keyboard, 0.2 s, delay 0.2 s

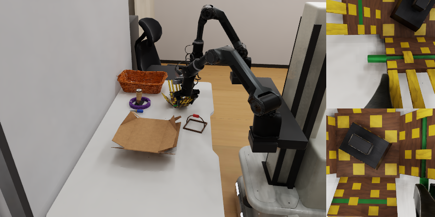R 129 710 1474, -29 95 -9, -29 0 96, 8. L 120 705 1314, -7 96 26, 96 0 28, 71. Camera 758, 0 49 87, 100 0 0

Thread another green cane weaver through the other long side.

R> x8 L> a1 w1 x40
